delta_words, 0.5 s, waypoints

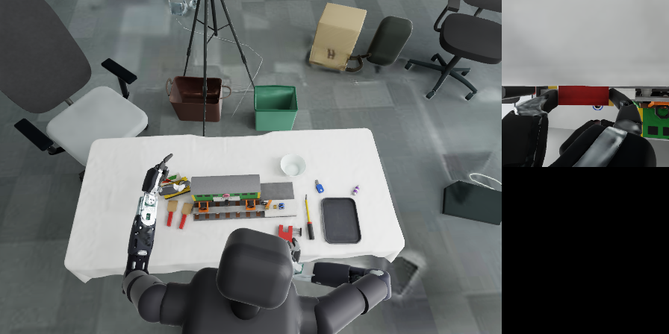R 159 1184 274, 13 37 92, -99 0 14, 55, tips 17 4 126, 21 86 147, 6 39 86, -11 34 83, -29 33 81. L -255 950 487, 71 19 67, -51 -52 68, 97, tips -35 -22 121, -43 99 140, -11 34 85, 6 36 82, 22 39 80. Camera 1197, 1 89 46, 100 -2 0

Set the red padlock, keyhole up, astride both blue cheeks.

R right 1 up 30 away 1 tipnear 19 tipleft 3 close 47i500500500 Lr500500500
